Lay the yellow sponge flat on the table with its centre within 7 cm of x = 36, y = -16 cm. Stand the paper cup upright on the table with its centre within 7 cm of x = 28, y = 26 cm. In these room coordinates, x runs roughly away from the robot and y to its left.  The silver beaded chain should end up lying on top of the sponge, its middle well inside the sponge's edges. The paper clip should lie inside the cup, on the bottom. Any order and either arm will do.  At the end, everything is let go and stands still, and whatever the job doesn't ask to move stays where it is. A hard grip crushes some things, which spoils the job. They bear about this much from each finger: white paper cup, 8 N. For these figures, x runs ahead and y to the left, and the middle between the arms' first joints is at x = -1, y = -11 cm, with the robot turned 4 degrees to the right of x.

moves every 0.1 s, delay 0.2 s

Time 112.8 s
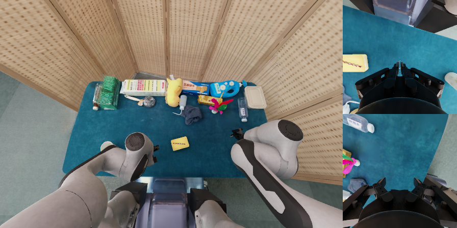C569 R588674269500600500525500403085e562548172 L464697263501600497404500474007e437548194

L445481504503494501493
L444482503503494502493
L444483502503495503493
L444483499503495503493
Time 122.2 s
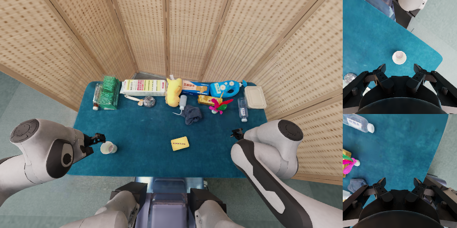C569 R588674269500600500525500403085e562548172 L403665267500600500414500449085e436552164

hold
hold
hold
hold
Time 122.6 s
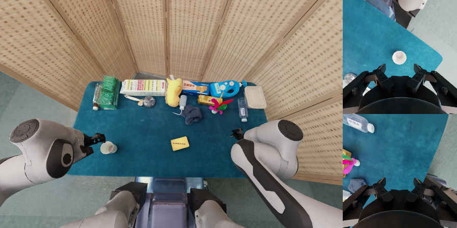C569 R588674269500600500525500403085e562548172 L403665267500600500414500449085e436552164

hold
hold
hold
hold
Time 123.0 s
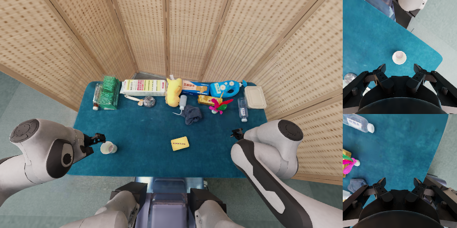C569 R588674269500600500525500403085e562548172 L403665267500600500414500449085e436552164

hold
hold
hold
hold
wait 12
done
